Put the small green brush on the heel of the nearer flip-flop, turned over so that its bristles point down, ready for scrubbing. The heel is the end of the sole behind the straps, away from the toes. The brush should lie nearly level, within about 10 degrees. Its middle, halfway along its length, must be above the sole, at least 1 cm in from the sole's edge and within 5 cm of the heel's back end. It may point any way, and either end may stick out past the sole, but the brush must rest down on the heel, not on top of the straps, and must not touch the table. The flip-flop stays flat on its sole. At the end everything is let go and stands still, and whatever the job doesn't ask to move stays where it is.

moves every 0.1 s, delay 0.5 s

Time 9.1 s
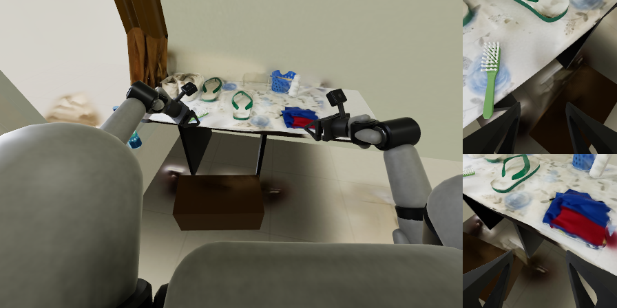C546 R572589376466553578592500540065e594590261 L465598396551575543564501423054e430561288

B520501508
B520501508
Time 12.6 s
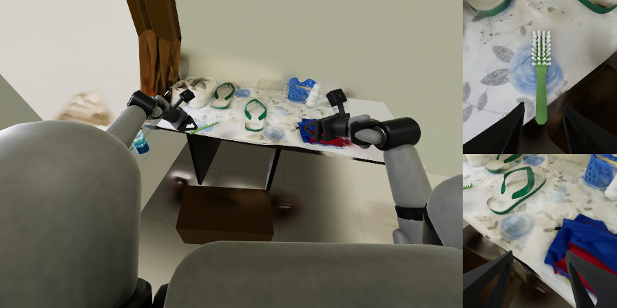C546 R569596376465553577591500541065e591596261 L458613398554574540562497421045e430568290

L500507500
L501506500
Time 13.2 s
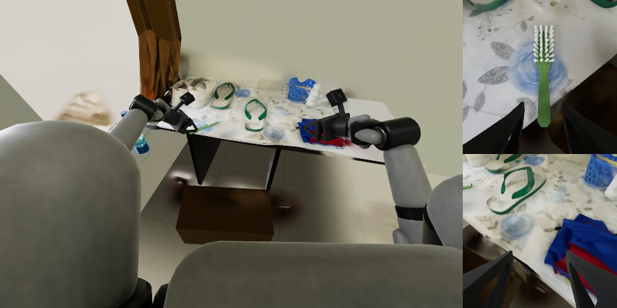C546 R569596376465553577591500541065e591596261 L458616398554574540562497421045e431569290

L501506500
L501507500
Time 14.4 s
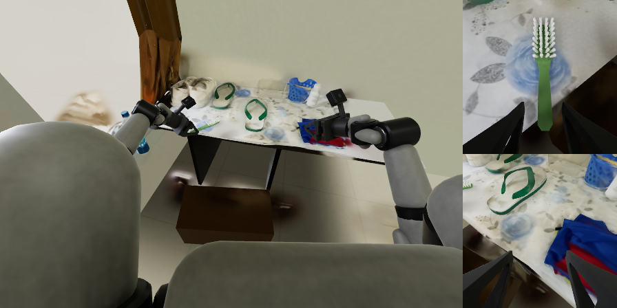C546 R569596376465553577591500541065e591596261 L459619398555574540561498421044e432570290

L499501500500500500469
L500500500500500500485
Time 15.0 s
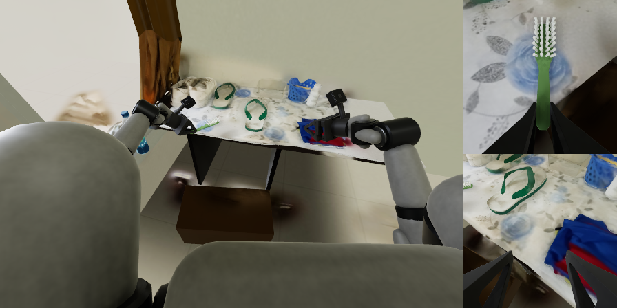C546 R569596376465553577591500541065e591596261 L458619399554574540561498421016e432570290

R493498502499499510500 L512473499500500497490
R491497502499498511500 L517468498500499493490
R491497502499498511500 L521466499500499492490
R490497502498498513500 L522470499499498488490
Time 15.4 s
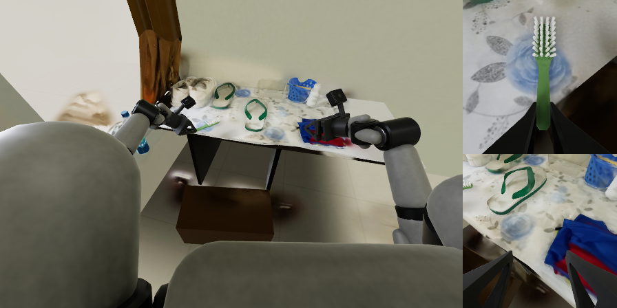C546 R568596376465553577591500541065e591596261 L458619398554574540561497421016e432570290

R487495503498497515500 L524474498497496484490
R487493504498497516500 L526476498498496481490
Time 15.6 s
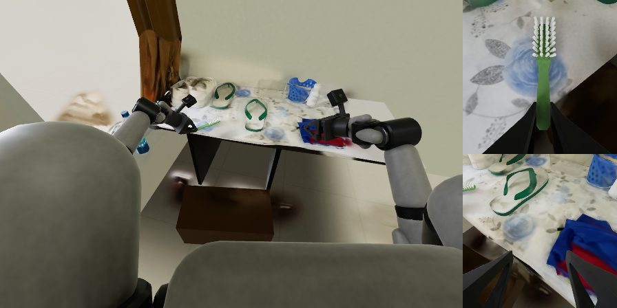C546 R568596376463552577591503541065e591597261 L459618398554574539561497421016e432570290

R486494504498497516500 L529483497497496480490
R486494504498498516500 L526488497496496480490
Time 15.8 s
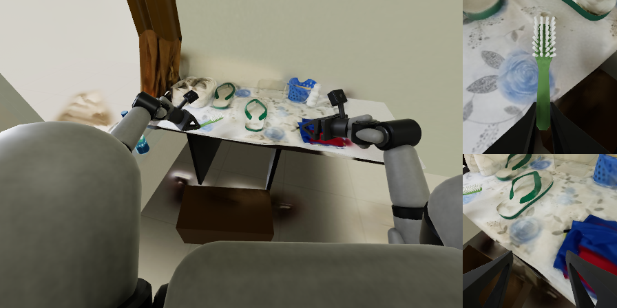C546 R566596376457549576590512543065e589598262 L464611397558572539561492421016e431569290

R485494504498498516500 L526487497497496481490
R485493505498497516500e490502508 L526486497497496481490
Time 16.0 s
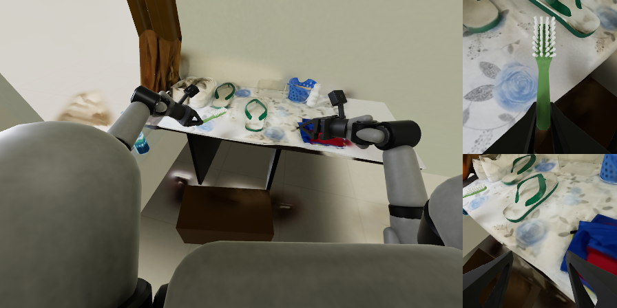C546 R564596376453547575588518544065e587599263 L467607396561569538562488422016e431569290

R485493505498497516500e491501508 L525487497497496480490
R487493505499498516500 L523489498497496480490
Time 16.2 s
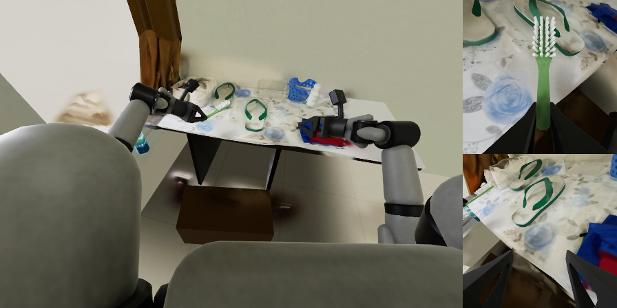C546 R561595377445542573584530545065e584600264 L473601396570559539562476425016e433572290

R487493506499498516500 L523489497497496480490
R485493506498498516500 L523489497497496480490
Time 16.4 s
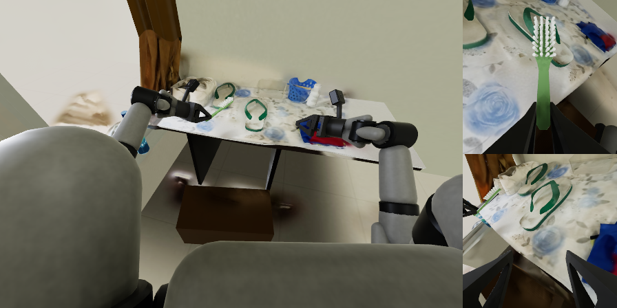C546 R559594378441538571581538546065e582600266 L476600395575553539561468427016e434575290

R484491506498497516500 L523489497497496480490
R483490506499497516500 L522490498496496480490
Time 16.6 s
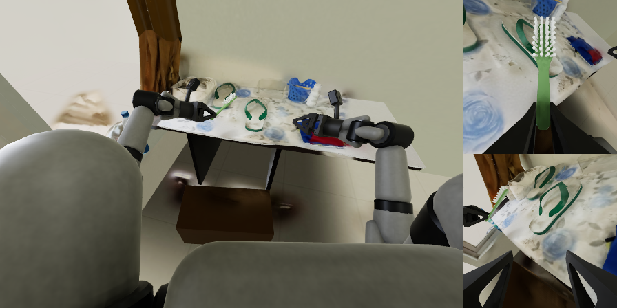C546 R555593378434531569573550547065e579601267 L483597394581542541557457430016e438579289

R483491506499497516500 L522490498497496480490
R481492506498497516500 L521490498497496480490
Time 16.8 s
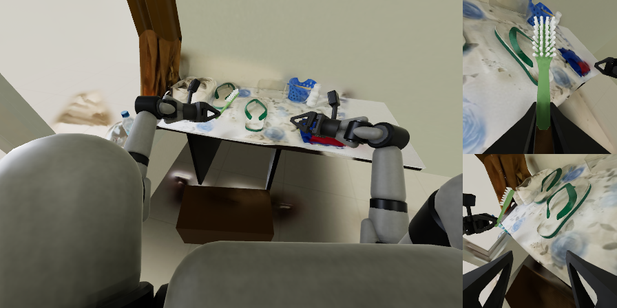C546 R553593379430525567566558548065e577601269 L487595394585532542553448433016e442584288

R481491506498497516500 L521490497497496480490
R479490507499497516500 L519491497496495480490
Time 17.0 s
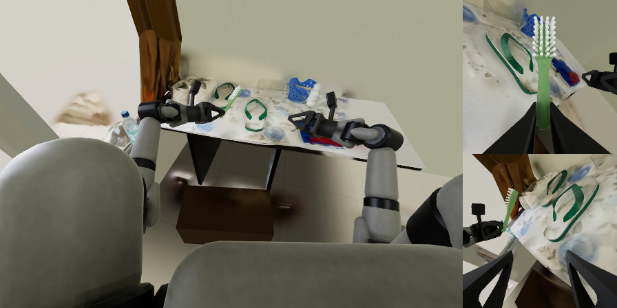C546 R551592380428520567561563547065e574602270 L490593393587524543549441435016e445587288

R478490508499497517500 L519490497497495479490
R475490509498497517500 L519491498497496479490
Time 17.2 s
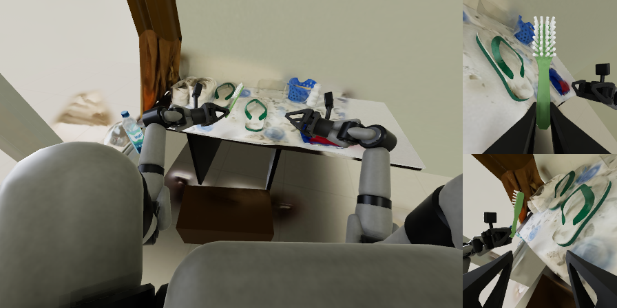C546 R548591381425513565553570548065e571602272 L494592392588514545542433439016e450591287

R473487511499497517500 L518492498497496480490
R469486513499497514500 L515492499497495481490
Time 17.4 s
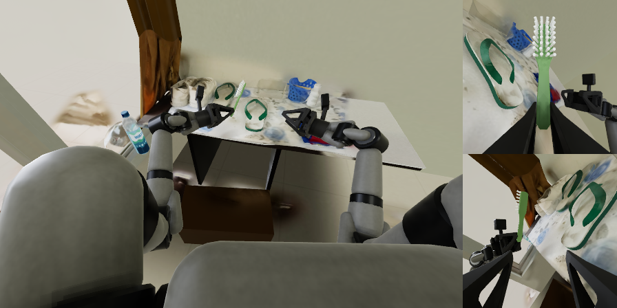C546 R543590383423504563542577547065e567602274 L500590392588501548533425442016e458595285

R466485514500497511500 L513493499497495482490
R474487512500499508500 L509494500498496487490
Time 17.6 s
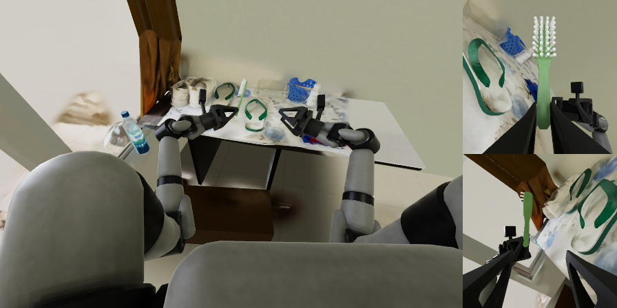C546 R540589384421496562533582547065e563602275 L504589391586491551524420445016e464598283

R479489511500500504500 L507494500499497490490
R481493511 L506494500499498491490
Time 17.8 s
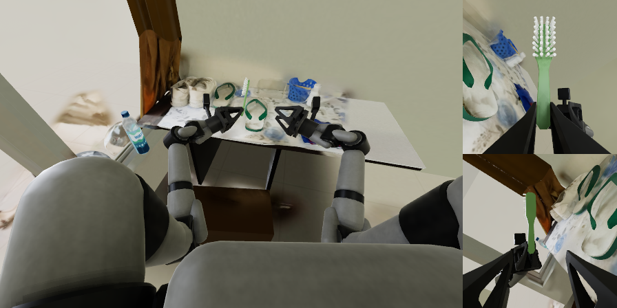C546 R537588386421490561525585546065e560602277 L507588390584483552516417447016e470600282

R481493510 L506494499499498492490
R488495507 L503497500499498495490
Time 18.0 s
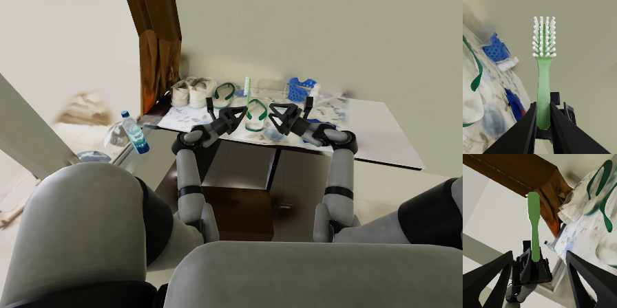C546 R530586389422482559514588546065e555600280 L512587390579473556505413451016e477601280

R492498506 L501497500
R491499507 L498496501
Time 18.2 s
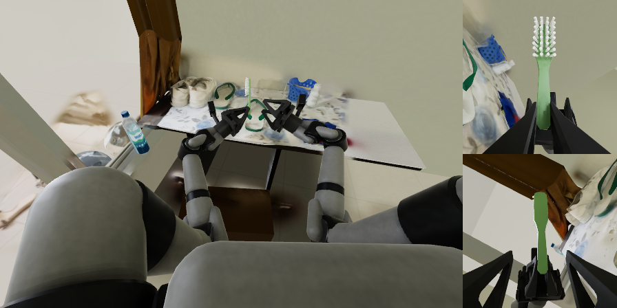C546 R525584391422477559509588546065e552599282 L513587390575468558499412452016e482602278

R489498507 L498496501
R491496506 L498496501
